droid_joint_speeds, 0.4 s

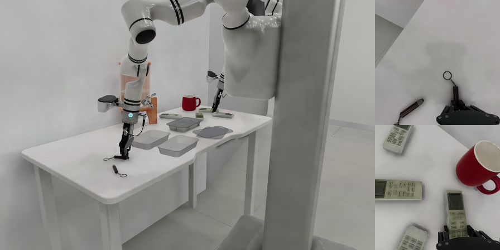R joints 32 82 -115 -28 83 45 -60, 418 -489 25, 33 -4 -94, 51 -83 21, 44. L joints -42 -77 156 75 -62 -49 -74, 347 318 14, 17 7 -98, 40 -91 0, 11. Camera -394 1014 425, 53 -80 -28, -83 -56 0

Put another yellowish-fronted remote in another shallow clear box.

[-0.22, -0.38, -0.09, -0.89, -0.17, 0.22, 0.63, 0.51, -0.06, 0.25, -0.06, 0.35, -0.08, -0.17, -0.11, 1.00]
